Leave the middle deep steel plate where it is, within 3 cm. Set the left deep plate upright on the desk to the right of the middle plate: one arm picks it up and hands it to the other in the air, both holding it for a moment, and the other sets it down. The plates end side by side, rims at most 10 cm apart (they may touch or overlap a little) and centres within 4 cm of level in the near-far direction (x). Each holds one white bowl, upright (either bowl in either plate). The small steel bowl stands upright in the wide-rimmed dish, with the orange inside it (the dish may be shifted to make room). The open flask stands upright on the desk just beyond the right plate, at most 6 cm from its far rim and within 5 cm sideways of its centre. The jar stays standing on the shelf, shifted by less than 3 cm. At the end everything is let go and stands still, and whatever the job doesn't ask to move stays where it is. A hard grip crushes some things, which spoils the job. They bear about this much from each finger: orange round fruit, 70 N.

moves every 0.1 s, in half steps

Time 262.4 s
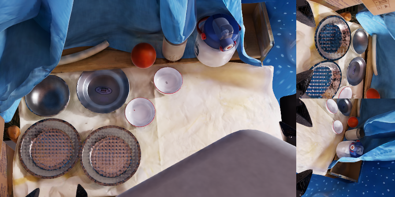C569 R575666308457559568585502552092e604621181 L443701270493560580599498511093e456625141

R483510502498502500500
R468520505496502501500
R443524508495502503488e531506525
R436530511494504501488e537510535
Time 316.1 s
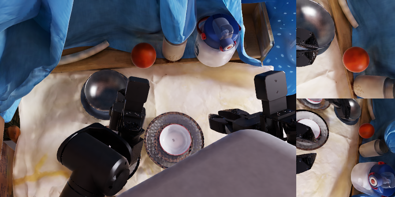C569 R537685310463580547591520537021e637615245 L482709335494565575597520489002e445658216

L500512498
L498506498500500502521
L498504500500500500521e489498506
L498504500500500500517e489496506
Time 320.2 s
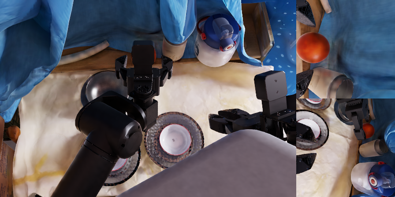C569 R537685310463580547591520537021e637615245 L493700359499556583600500501092e450653234

L501500506500500500468e487492513
L497498503502502502473
L500500500502500500487
L500500500500500500493
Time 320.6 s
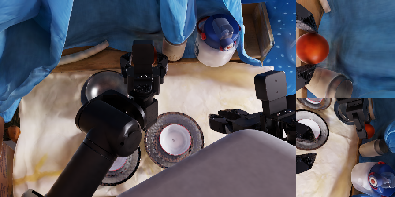C569 R537685310463580547591520537021e637615245 L493700360499555583600500501067e448652235

L500500500500500500493
L500500500500500500493
L499484494
L499468487
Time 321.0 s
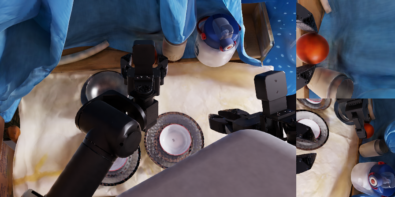C569 R537685310463580547591520537021e637615245 L493699359499556583600501501067e448653235

L499454487
L498450491e472492504
L499468496e476492507
L497482503
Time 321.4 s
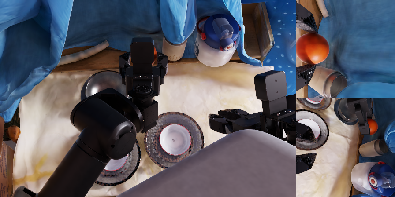C569 R537685310463580547591520537021e637615245 L493693356499556583600500501067e444652235

L502492502
L502492502
L501492504
L501494504
L502494502
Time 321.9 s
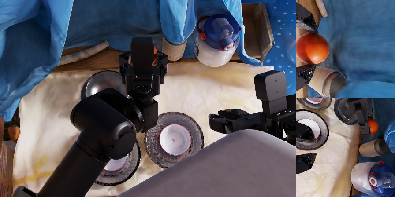C569 R537685310463580547591520537021e637615245 L493692357499556583600500501067e444652235

hold
hold
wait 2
L484502488496498499490
L469504475494498501490
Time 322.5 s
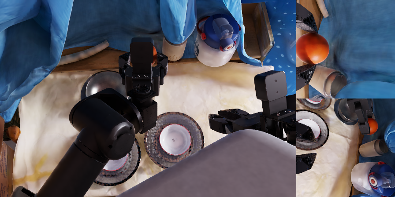C569 R537685310463580547591520537021e637615245 L492692355499557582600500501067e443652234

L448506464492494500504
L442508457488494499500
L445506459488494499490e458496476
L441504462490494500490e456494476
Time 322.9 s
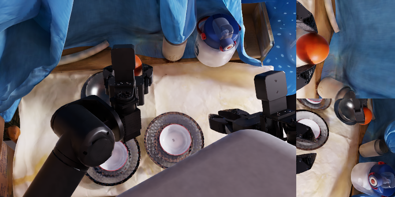C569 R537685310463580547591520537022e637615245 L482694346497564577600500504067e436652229

L440506458490494500504
L438508456490494500500
L445528459490494500490
L452542467492494500490
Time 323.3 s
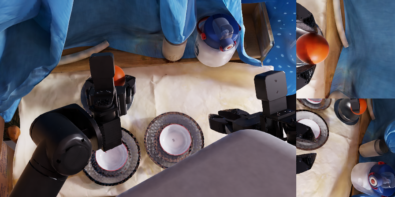C569 R537685310463580547591520537022e637615245 L471697339494569572600500508067e430651224

L467540474494496499504
L481540486
L489540495498498500490
L495542493
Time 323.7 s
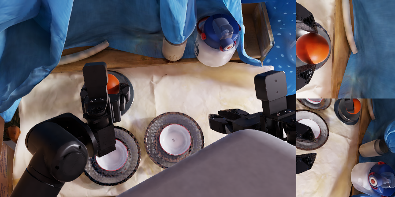C569 R537685310463580547591520537022e637615245 L467704336493570571600500509067e429652221

L499534496498500502504
L500528498
L500522498500500500490
L498518498
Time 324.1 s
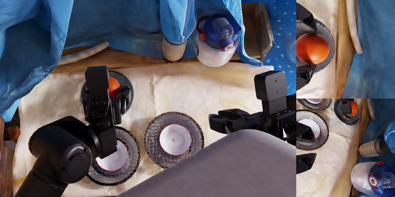C569 R537685310463580547591520537022e637615245 L468709336493570571600500509067e429652220

L499520496498500500504
L498520498
L498518498500500500490
L500514498
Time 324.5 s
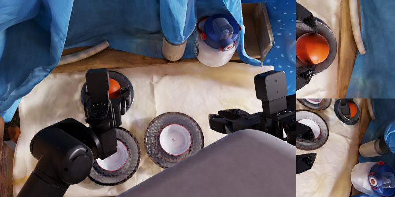C569 R537685310463580547591520537022e637615245 L468711336494570571600500509067e430652220

L499510496500500500514
L497506497500500500509
L496504499500500502506
L498504498
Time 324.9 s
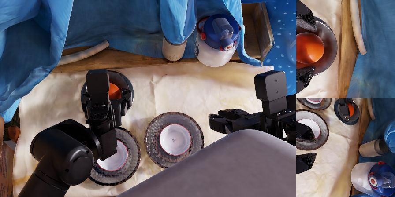C569 R537685310463580547591520537022e637615245 L467712336493570571600500509075e430652219

L498504498
L498504498
L498504498
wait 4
L501482494
L502464490
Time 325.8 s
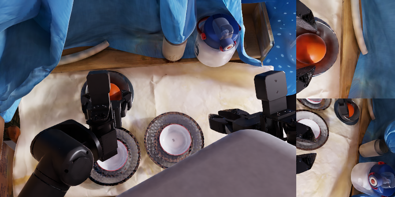C569 R537685310463580547591520537022e637615245 L467712335493571570600501509075e429652219

L511428496505500497500
L517406498509502498500
L541424511517508498500
L556454523523514497500
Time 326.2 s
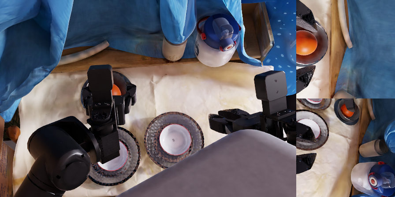C569 R537685310463580547591520537022e637615245 L473697336497565576600499505075e428652219

L560478517519514498500
L562484518519514498500e517508498
L569480523521514496500
L562488518517512498500
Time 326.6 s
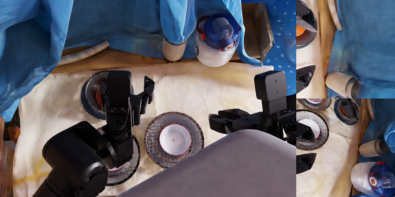C569 R537685310463580547591520537022e637615245 L486693340505553585600498495075e431653218

L561488520519512498500
L564482524523514499500
L561486520519514498500
L553488518517512498500
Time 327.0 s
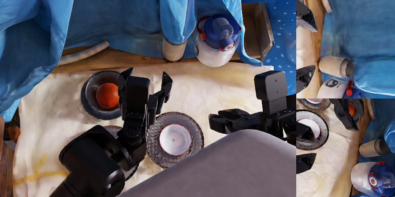C569 R537685310463580547591520537022e637615245 L497690344514540590599499485075e434654220

L547486519517510498500
L542488515513508499500
L534490514510506500500
L526488514508506500500
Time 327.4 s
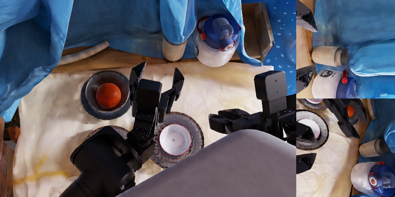C569 R537685310463580547591520537022e637615245 L504689346519533593598500480075e437655221

L521492509507506497500
L514490509509504498500
L515492507506502499500
L515492507504502499500
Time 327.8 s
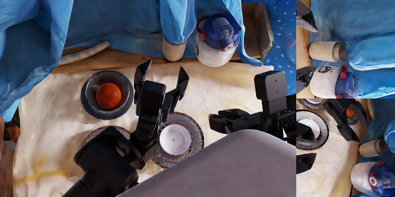C569 R537685310463580547591520537022e637615245 L508688348523529593597500476075e438655222

L514490509506502499500
L512492509506502499500
L511494506
L505492505
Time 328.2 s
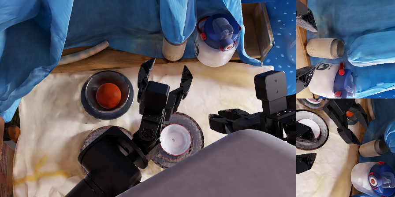C569 R537685310463580547591520537022e637615245 L511688348524526594597500475075e440655223

L501492504
L501492504
L502492502
L502494502
L500494502
L500496502e492496507
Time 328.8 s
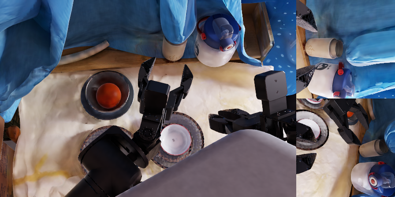C569 R537685310463580547591520537022e637615245 L511687349524526594597500475075e440655224

hold
hold
hold
hold
L501506513
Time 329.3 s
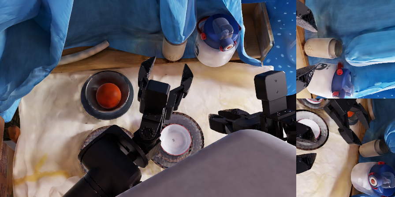C569 R537685310463580547591520537022e637615245 L511687349524526594597500475075e440654225

L507508526
L511508545
L512508558
L504502540
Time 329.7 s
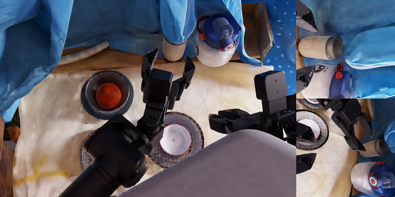C569 R537685310463580547591520537022e637615245 L513690356524526593597500475075e444654230

L504500529
L505506532e509488535
L505502534e508486539
L506502528
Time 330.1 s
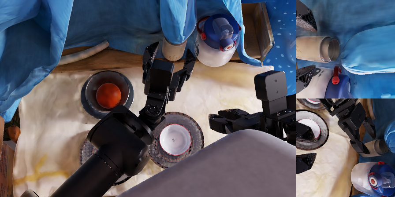C569 R537685310463580547591520537022e637615245 L513691362524526594597500476075e446652236

L507502514500502500475
L505500505500502500475
L502498502502500500480
L500498502500500500489
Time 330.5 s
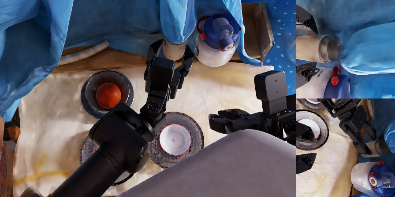C569 R537685310463580547591520537022e637615245 L514691364524525594597500475062e447651237

L500498500500500500489
L500498500500500500489
L497486497
L493476492
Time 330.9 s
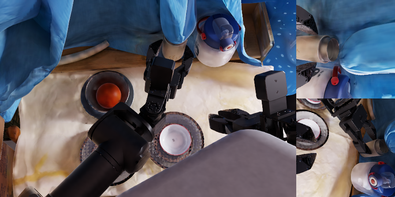C569 R537685310463580547591520537022e637615245 L514690364524526593597501475062e446651237

L493468492
L493466492
L495476497e481494504
L498488500e488494508
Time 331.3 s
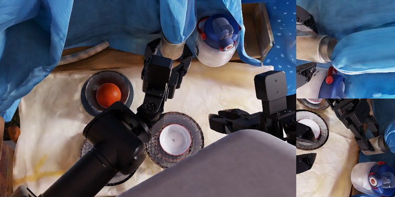C569 R537685310463580547591520537022e637615245 L512686362524526594597500475062e443651236

L502494500
L504496501
L502494502
L502494502
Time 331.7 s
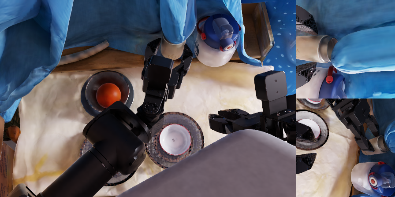C569 R537685310463580547591520537022e637615245 L512686362524526594597500475062e442651237

L502496502
hold
hold
hold
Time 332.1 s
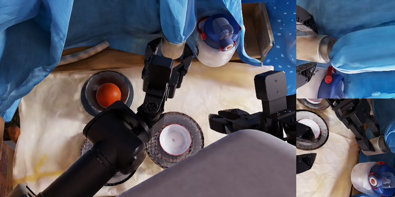C569 R537685310463580547591520537022e637615245 L513685362524526594597500475062e442651236

hold
L494500480
L489500459
L487504438
L487504428
